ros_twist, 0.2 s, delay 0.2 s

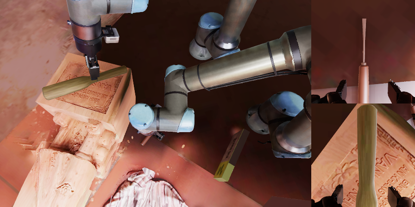R 606 -202 317, 26 1 -97, 15 99 5, 67. L 504 38 60, -12 -4 -99, -38 93 1, 63. Camera 592 224 878, -19 -33 -92, -86 51 0

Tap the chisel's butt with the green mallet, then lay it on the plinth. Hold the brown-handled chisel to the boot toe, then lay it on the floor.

right_twist: {linear: {x: -0.025, y: -0.032, z: 0.114}, angular: {x: 0.01, y: 0.01, z: 0.00}}
right_gripper: {position: 0.088}
left_twist: {linear: {x: 0.008, y: 0.027, z: 0.112}, angular: {x: 0.00, y: 0.00, z: 0.00}}
left_gripper: {position: 0.088}
